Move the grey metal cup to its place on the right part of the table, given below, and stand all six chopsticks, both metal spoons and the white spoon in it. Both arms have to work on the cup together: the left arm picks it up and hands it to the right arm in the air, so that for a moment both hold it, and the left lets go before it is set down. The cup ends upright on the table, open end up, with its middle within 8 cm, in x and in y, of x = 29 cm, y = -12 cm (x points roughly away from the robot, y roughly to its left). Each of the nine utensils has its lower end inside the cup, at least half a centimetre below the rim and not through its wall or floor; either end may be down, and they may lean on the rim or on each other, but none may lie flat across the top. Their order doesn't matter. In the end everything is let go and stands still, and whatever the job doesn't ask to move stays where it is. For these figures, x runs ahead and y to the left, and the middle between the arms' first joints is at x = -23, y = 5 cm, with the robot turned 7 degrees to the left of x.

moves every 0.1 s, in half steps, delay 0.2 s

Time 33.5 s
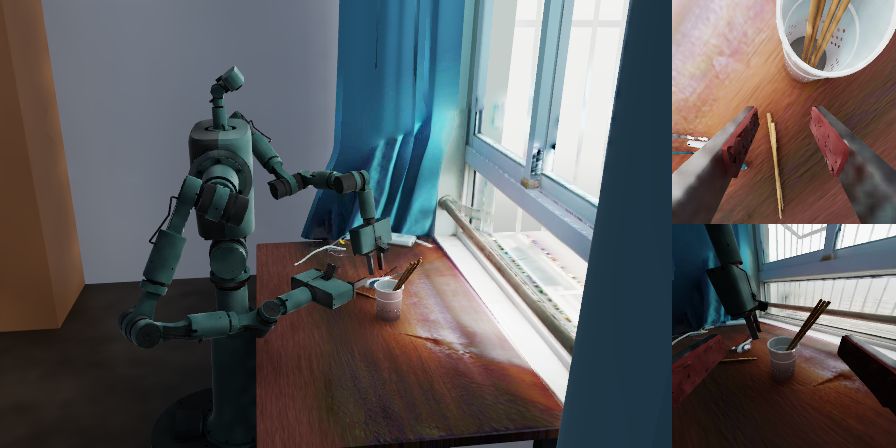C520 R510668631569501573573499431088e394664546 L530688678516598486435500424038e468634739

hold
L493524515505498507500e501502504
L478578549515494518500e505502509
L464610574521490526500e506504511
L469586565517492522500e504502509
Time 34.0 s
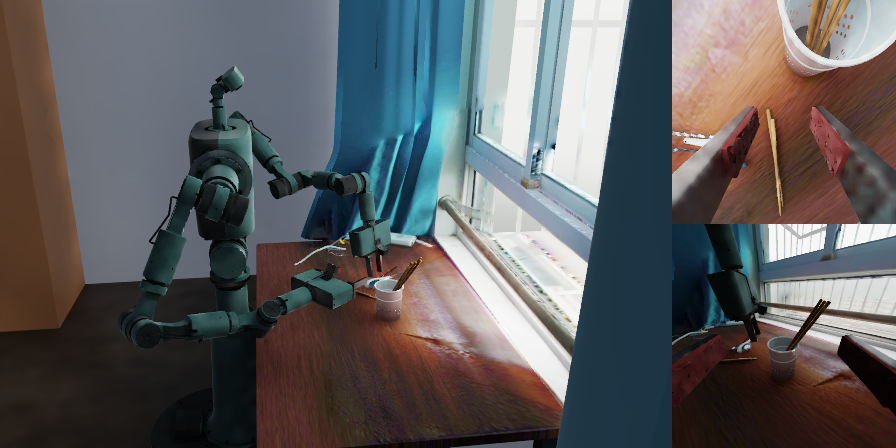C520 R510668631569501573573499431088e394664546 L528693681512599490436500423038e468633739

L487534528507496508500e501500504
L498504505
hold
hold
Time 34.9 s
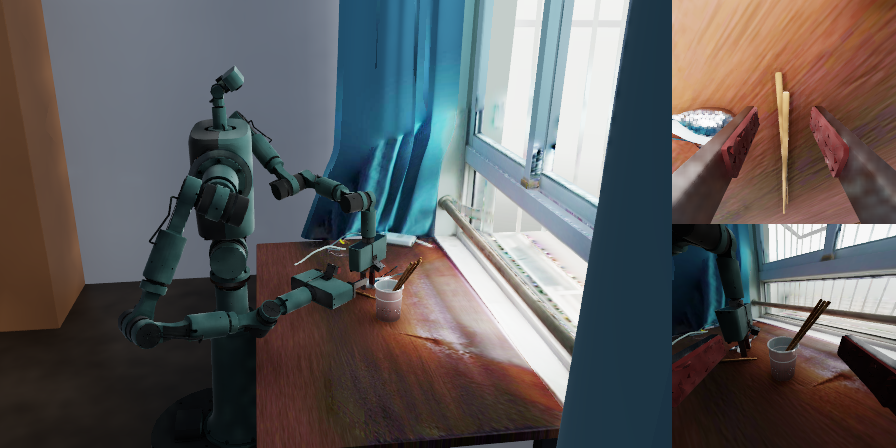C520 R510668631569501573573499431088e394664546 L524707691501600499440500420034e468635742

L498528501496498495500
L498526501
L500524500
L500516500
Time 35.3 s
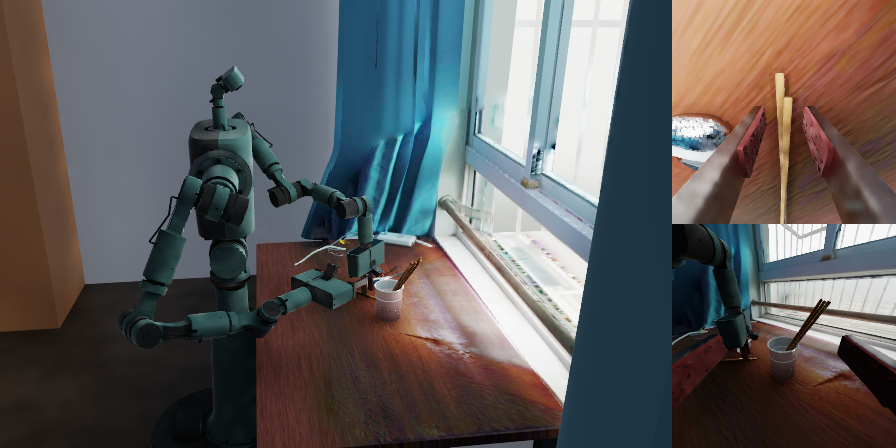C520 R510668631569501573573499431088e394664546 L524712691505600496442500419027e466642744

L500510500
L502510499
L500508500
L500504500
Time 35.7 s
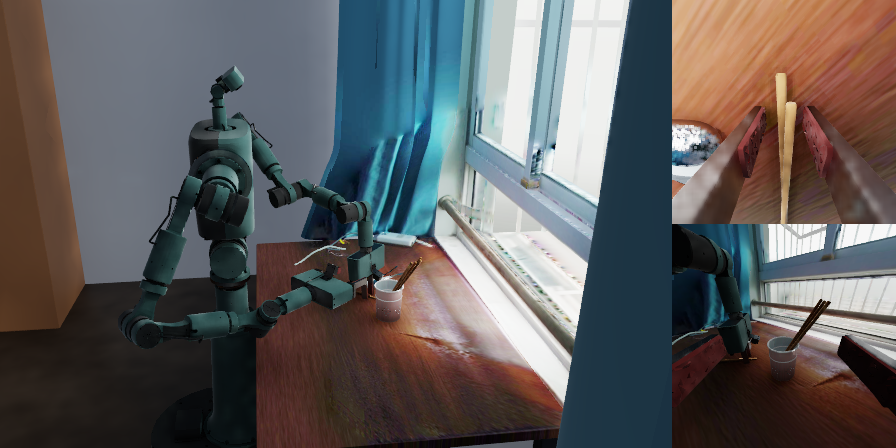C520 R510668631569501573573499431088e394664546 L524716691505600496442500418027e466643744

L500502500499500498473
L501500497499500498473
L500502500500500500488
L500500500500500500495
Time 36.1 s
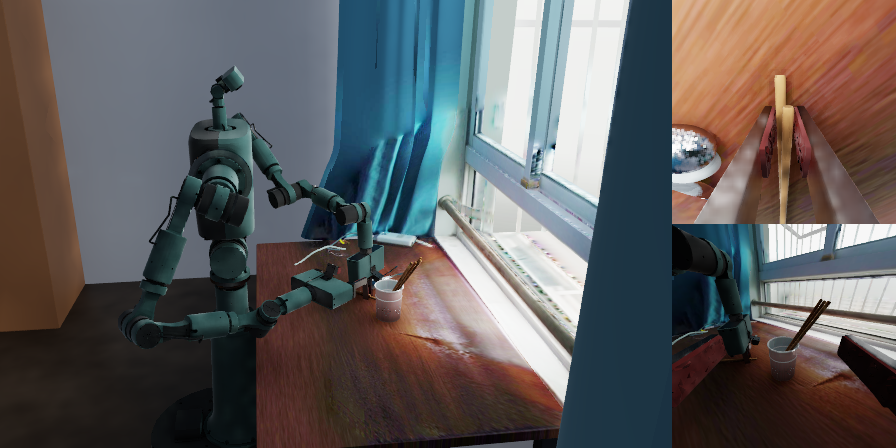C520 R510668631569501573573499431087e394664546 L524716691506600496442500419009e466643744

L500500500500500500495
L500500500500500500495
L500488500
L500478500
L500474500
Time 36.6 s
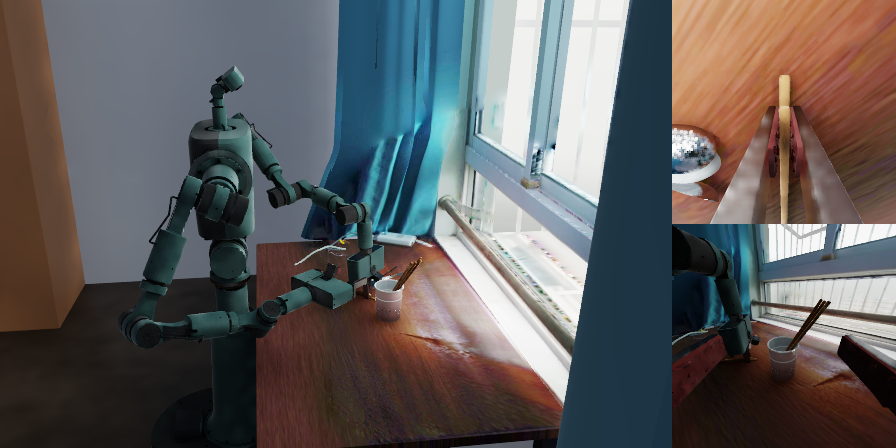C520 R510668631569501573573499431087e394664546 L524716691506600496442500419006e466643744

L500474500
L500474500
L500474500
L501484502
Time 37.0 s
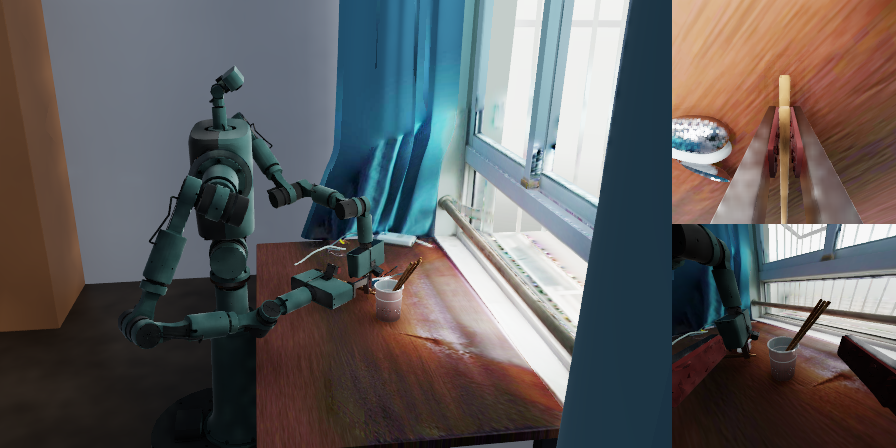C520 R510668631569501573573499431087e394664546 L524711691507600496442500419006e466643745

L501496502
hold
hold
hold
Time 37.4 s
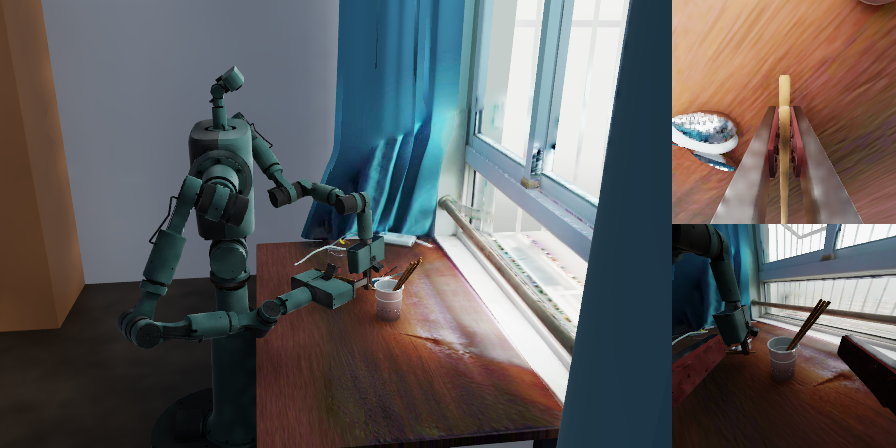C520 R510668631569501573573499431087e394664546 L524708691507600496442501419006e466643745

L512492493496500495495e503498501
L546470474490498480495e504498505
L586436450481496462495e507496506
L611398430469496447495e509498512
L615356414461500438495e511500517
L601322404456504435495e511498517
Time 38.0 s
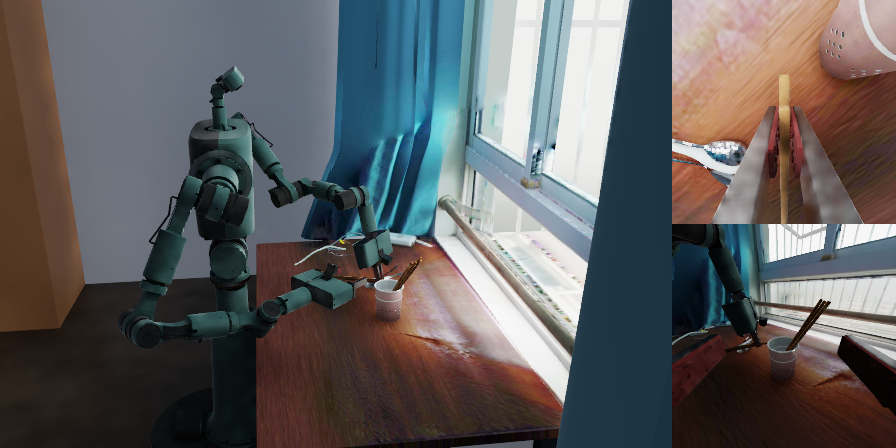C520 R510668631569501573573499431087e394664546 L537698683526595485444502417006e467642746

L571296400452510435495e512496519
L537286405453514439495e512498519
L499292413456518446495e510496515
L473322429462520455495e508498516
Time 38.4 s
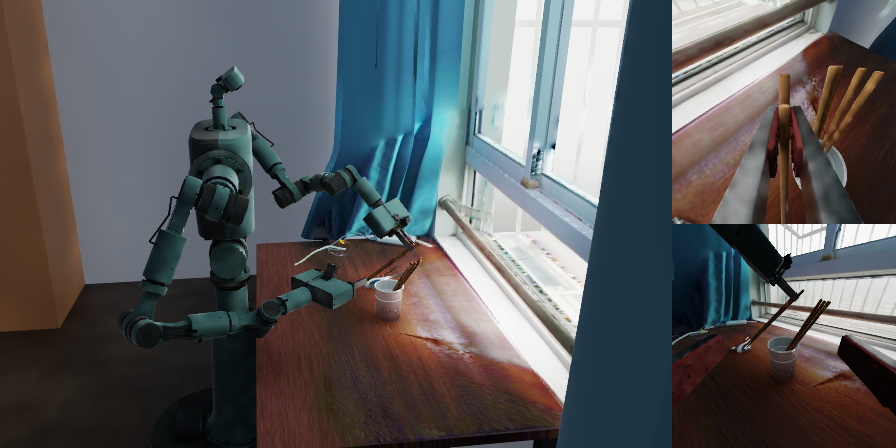C520 R510668631569501573573499431087e394664546 L556657662565561455442501419006e470642750

L466364449470518466495e507498512
L475422473484512480495e505498507
L490472491495504493495e501498502
L498496501
